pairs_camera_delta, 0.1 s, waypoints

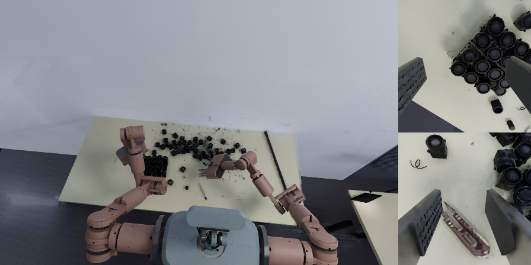R 25 210 1421, -56 16 81, 44 -77 46, 43. L -354 164 1356, -3 49 87, 79 -53 32, 82. Camera 1396, 1 -51 -86

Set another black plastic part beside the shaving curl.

R: position x=+90 y=-9 z=+2 rotation rx=+0.0 ry=-0.6 rz=-0.9 grip=+1 | L: position x=+1 y=+0 z=+0 rotation rx=-0.1 ry=+0.1 rz=+0.0
